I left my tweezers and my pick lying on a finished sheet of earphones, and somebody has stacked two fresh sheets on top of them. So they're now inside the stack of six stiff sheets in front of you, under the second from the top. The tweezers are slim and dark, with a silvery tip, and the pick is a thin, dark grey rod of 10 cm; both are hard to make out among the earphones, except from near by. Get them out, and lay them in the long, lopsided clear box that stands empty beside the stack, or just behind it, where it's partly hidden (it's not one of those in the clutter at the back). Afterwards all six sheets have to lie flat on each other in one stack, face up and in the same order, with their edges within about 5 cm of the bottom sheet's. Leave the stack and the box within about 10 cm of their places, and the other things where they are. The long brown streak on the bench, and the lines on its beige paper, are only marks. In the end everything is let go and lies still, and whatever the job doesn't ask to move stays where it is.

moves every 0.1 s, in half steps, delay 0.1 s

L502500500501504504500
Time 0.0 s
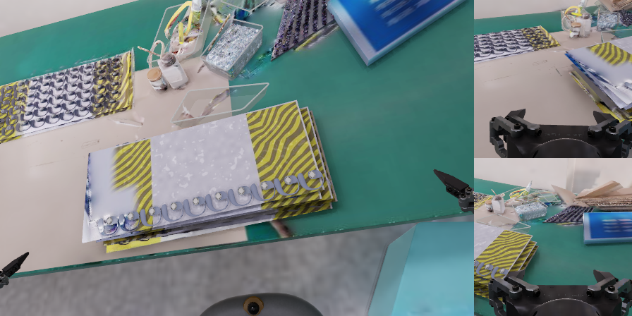C563 R558620303466558574590496544103e561592160 L333660283525558578595500469104e372635158

L502500500503506508500
L506504501505514519500e485474478
L510504501508520525500e482468471
L514506498511528534492
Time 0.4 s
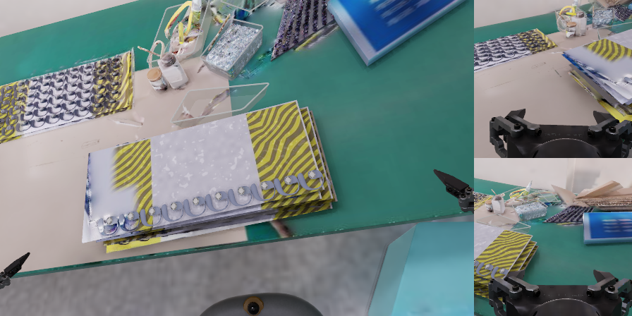C563 R558620303466558574590496544103e561592160 L333659284525557578592510463104e371633156

L516506500514534540492
L518506503516536543489
L518506503518536543493
L520508501520538541490e492484487
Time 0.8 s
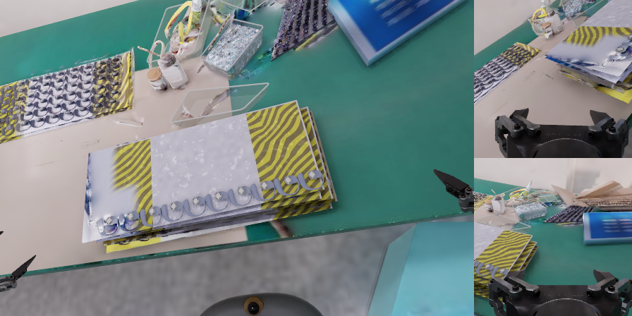C563 R558620303466558574590496544103e561592160 L336660284527556578573541445093e369630153

L520510501520538541493e491486491
L518512501523538540490
L522510503525540538493
L520512505529540534489
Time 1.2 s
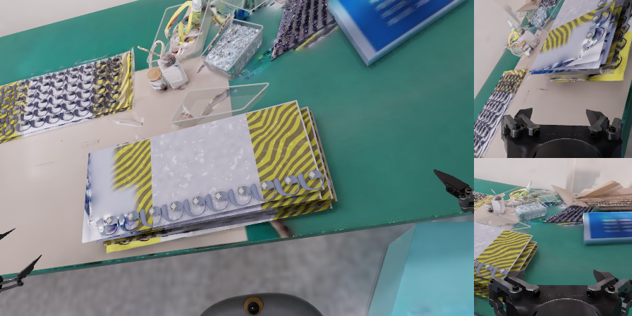C563 R558620303466558574590496544103e561592160 L341661285534552579539568438083e367627152

L521510505532540531492
L523514505535538525487
L540524492535546525490e273230506
L559532486546556521485e288274571
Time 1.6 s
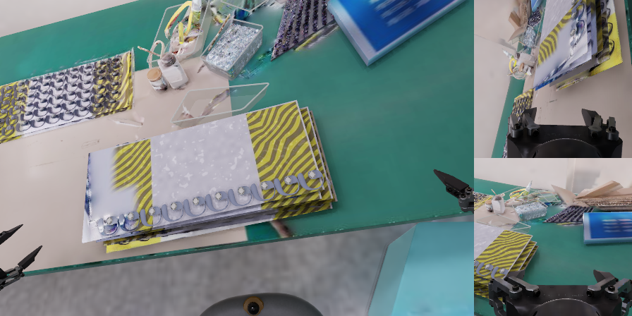C563 R558620303466558574590496544103e561592160 L341661289539543581512585449069e354614150

L575534482555566514489e314342613
L584534478562572503485e344414643
L587534470566576493489e369472667
L578530465561572486488e395510669
